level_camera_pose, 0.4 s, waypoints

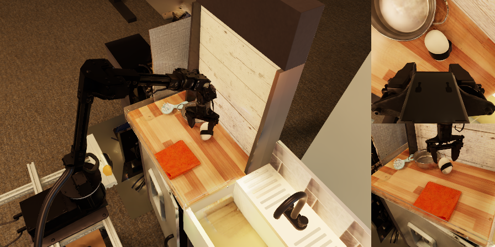R 46 677 613, 2 100 2, 93 -1 -36, 47. Camera 748, 0 74 67, 100 0 0
R511669403502600502593499464047

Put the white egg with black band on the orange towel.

R515674408501600501599499487056
